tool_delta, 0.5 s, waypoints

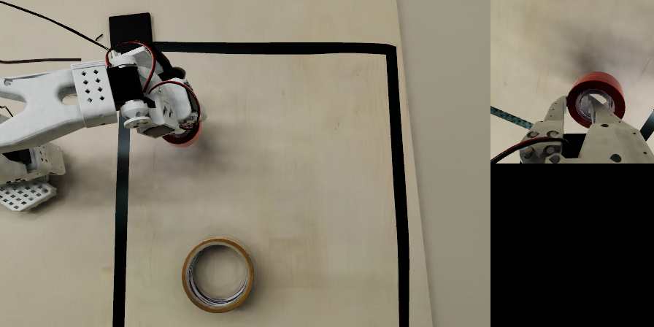R -66 496 131, 23 97 6, -93 24 -26, 17. Camera 559, 0 99 14, 100 0 0

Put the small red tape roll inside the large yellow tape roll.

R560497484503507526483
